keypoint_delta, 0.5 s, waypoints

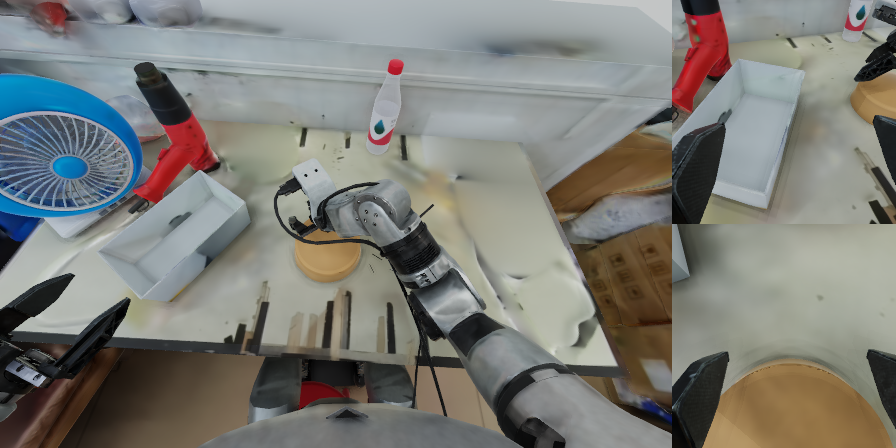R -34 405 245, -39 78 49, 81 4 58, 82. L -276 290 55, 33 24 91, 94 -2 -33, 82. Camera 473, 4 88 47, 100 -4 0

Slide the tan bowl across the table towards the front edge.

R490494498500500500496494505
